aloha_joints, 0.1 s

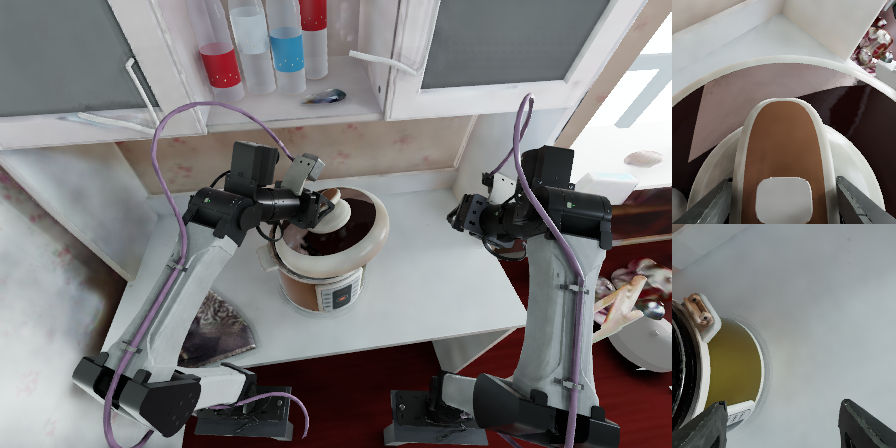R joints -13 75 102 -82 -19 10, 284 -240 364, 60 19 -78, -17 -92 -36, 50. L joints -18 76 91 -52 25 2, 316 52 376, 55 -63 -55, -62 -75 23, 42. Camera -103 9 823, 63 2 -78, 3 -100 0
[-0.315, 1.327, 1.588, -0.916, 0.441, 0.032, 0.47, -0.224, 1.315, 1.784, -1.429, -0.326, 0.170, 0.56]

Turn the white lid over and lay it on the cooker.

[-0.345, 1.332, 1.555, -0.897, 0.325, 0.136, 0.00, -0.224, 1.315, 1.784, -1.428, -0.326, 0.170, 0.55]
